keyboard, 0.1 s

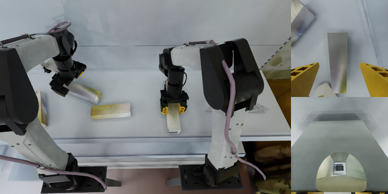R 117 595 273, 1 88 -48, 100 0 2, 44. L -310 550 385, -23 97 9, 37 0 93, 94. Camera 620, 1 87 50, 100 -1 0

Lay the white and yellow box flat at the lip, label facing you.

R> f1 x4
